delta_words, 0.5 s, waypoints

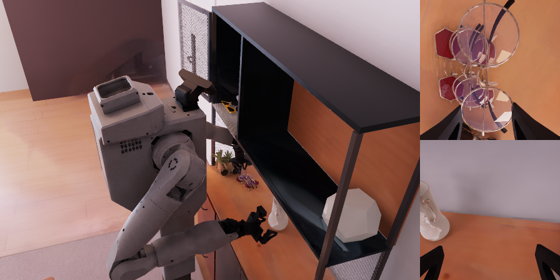R 257 1218 1112, 84 36 40, 43 0 -90, 89. L 191 1414 1738, 14 98 -15, -72 0 -69, 48. Base. Head 17 58. Camera 1521, 0 56 83, 100 0 0

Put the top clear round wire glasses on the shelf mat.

R close 1 L left 2 up 1 away 5 tipaway 0 close 5
